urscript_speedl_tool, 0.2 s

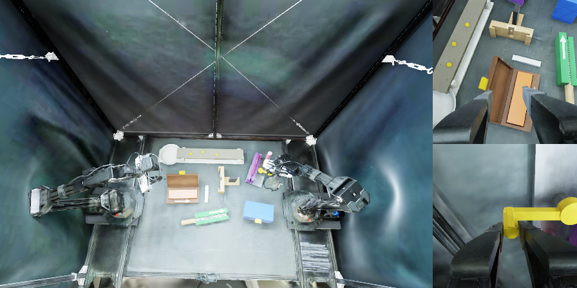R 332 1168 398, 0 100 0, -91 0 42, 14. L -220 938 316, 72 65 25, 32 1 -95, 30. Camera 1239, 1 90 44, 100 -2 0

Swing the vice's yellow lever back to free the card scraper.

speedl(in_tool([-0.032, 0.001, -0.003, 0.00, 0.03, -0.45]), a=5) # right
rq_move(255) # right
speedl(in_tool([0.000, 0.000, 0.000, 0.00, 0.00, 0.00]), a=5) # left
rq_move(134) # left
